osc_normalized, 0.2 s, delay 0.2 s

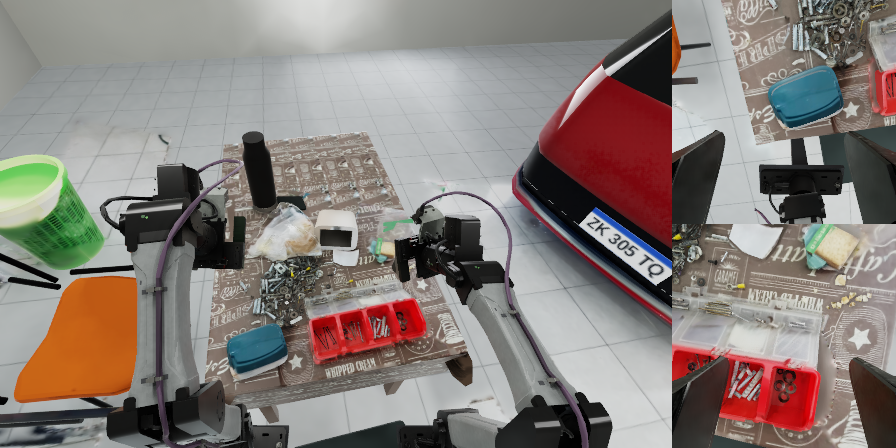R 356 -165 228, 72 33 -61, 38 -92 -5, 87. L 276 272 321, 50 1 -87, 1 -100 0, 87. Camera -92 46 867, 66 -3 -75, 0 -100 3

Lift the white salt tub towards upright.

[0.055, 0.072, -0.031, 0.023, -0.084, 0.057, -1.00, 0.000, 0.000, 0.000, 0.000, 0.000, 0.000, -1.00]
